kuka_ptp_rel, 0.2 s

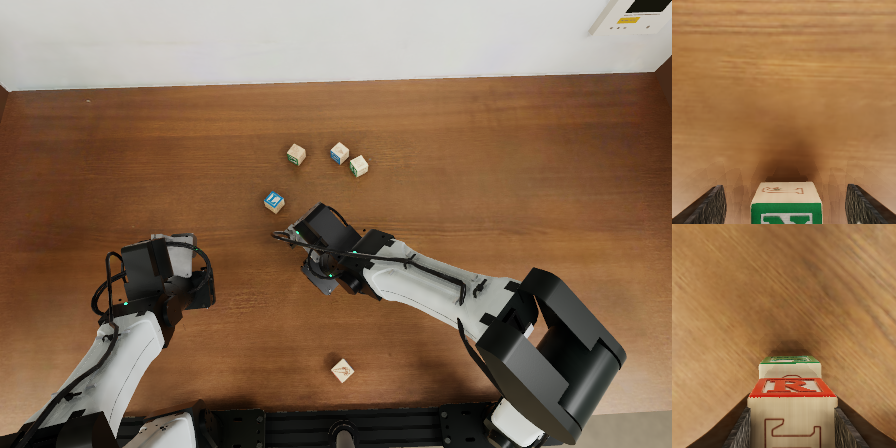R joints 45 105 63 -23 0 0, 288 46 51, 28 28 -92, 71 -70 0, 30. L joints 11 77 26 -13 3 7, 264 292 31, 45 4 -89, 7 -100 -1, 59. Camera 69 30 787, 37 -2 -93, -3 -100 1

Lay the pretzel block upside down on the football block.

R: PTP_REL {A1 -0.05, A2 0.11, A3 0.11, A4 -0.02, A5 -0.02, A6 -0.05}
R: GRIP(19.5)
L: PTP_REL {A1 0.12, A2 0.09, A3 -0.02, A4 -0.03, A5 0.05, A6 0.07}
L: GRIP(59.6)
